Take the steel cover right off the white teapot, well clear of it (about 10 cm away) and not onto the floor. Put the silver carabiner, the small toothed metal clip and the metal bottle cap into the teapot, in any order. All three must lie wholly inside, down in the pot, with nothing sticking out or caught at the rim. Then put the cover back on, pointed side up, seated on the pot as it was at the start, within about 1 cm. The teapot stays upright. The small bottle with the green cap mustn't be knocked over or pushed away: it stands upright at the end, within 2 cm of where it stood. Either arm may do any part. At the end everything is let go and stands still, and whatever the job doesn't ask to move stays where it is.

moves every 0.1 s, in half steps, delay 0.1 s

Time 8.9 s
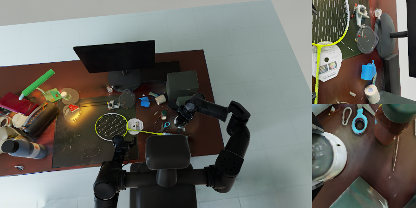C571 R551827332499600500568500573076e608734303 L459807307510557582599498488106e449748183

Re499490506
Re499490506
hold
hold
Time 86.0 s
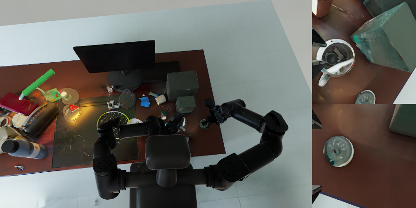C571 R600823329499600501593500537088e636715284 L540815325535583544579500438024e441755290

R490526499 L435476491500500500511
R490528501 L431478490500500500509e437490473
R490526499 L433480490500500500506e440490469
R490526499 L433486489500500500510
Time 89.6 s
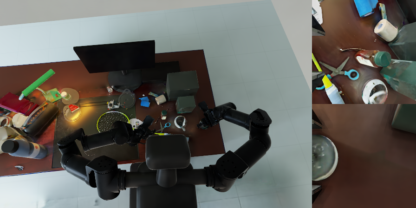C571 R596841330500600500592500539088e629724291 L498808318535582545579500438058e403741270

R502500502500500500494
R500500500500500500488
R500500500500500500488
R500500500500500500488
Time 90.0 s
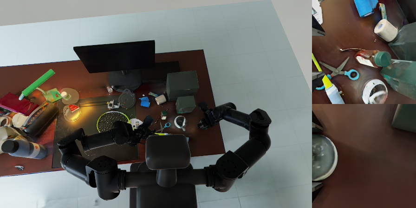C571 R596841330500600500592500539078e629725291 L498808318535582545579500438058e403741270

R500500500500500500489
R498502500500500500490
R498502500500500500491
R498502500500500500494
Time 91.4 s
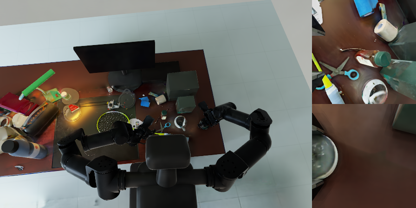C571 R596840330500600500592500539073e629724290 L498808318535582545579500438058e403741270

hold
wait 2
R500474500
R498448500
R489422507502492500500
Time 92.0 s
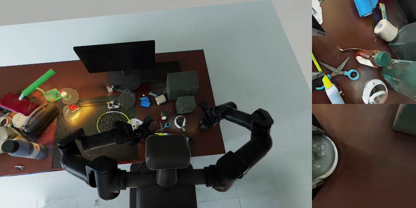C571 R596837329500600499592500539073e630722290 L498808318535582545579500438058e403741270

R479406507502484500500
R452432511504480503500
R435464515504480503500
R431482504500480500500
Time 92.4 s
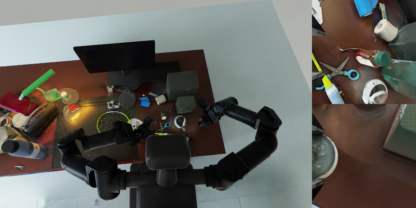C571 R590823330500600500588500548073e632717290 L498808318535582545579500438058e403741270

R426490506500482500500e468520530
R423496505500482500500e463526531
R423504501500482502500
R425504502500482502500
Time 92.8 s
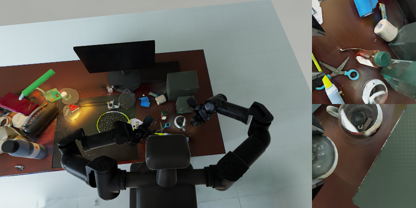C571 R575820331500600501581499559073e625719296 L498808318535582545579500438058e403741270

R427502504500484500500
R427502504500486500500
R433506505500486500500
R445508502500486500500
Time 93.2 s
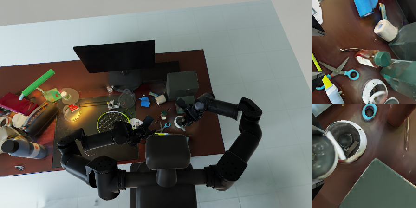C571 R561821332500600501574500567073e617722303 L498808318535582545579500438058e403741270

R455510502500488500500
R465508501500492500500
R478506501e481516505
R490514499e488518500
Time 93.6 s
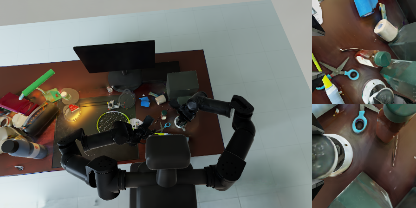C571 R553822332499600501569500572073e610724307 L498808318535582545579500438058e403741270

R496520497
R497520495
R498518498
R498518498
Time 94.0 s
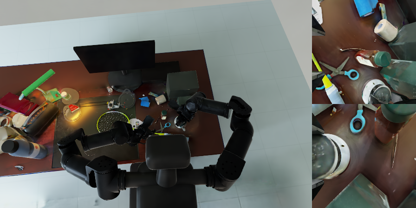C571 R552824332500600501569500572073e609726306 L498808318535582545579500438058e403741270

R500518498
R499516496
R501514496
R500508498
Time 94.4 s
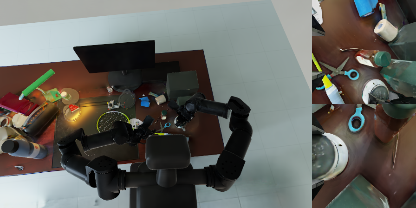C571 R552827332500600501569500572073e608727306 L498808318535582545579500438058e403741270

R500506498
R498504498
R498504498
R500504498
R500504498
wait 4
R500502498500498500516
R500500498500498500516
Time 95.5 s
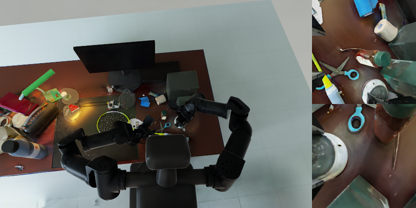C571 R552828332500600501569500573075e608728306 L498808318535582545579500438058e403741270

R500498498498500500512
hold
hold
hold
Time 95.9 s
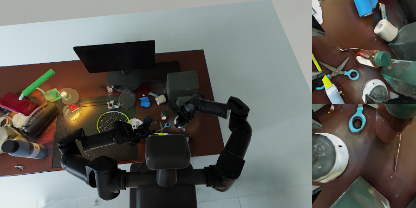C571 R552828332500600500569500573088e609727306 L498808318535582545579500438058e403741270

hold
R500470500
R502442498
R525426481
R549424456
R555440451
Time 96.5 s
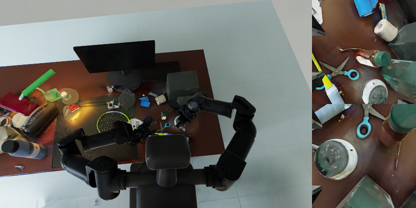C571 R554817328500600500568501573088e613723305 L498808318535582545579500438058e403741270

R548454458
R527474478
R511490495
R500498502
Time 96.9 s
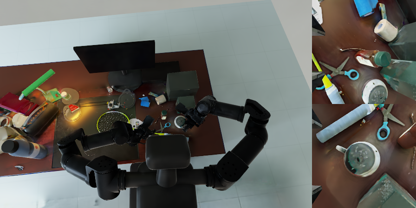C571 R562809321500600500569500573088e623719299 L498808318535582545579500438058e403741270

hold
hold
hold
hold
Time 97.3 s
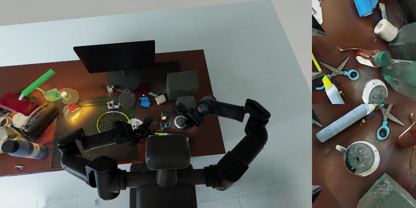C571 R562809321500600500569500573088e623718299 L498808318535582545579500438058e403741270

hold
hold
hold
hold
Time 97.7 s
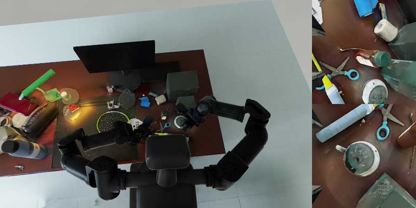C571 R562809321500600500569500573088e623718299 L498808318535582545579500438058e403741270

hold
hold
hold
hold
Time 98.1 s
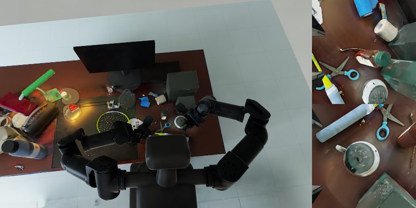C571 R562809321500600500569500573088e623718299 L498808318535582545579500438058e403741270

done
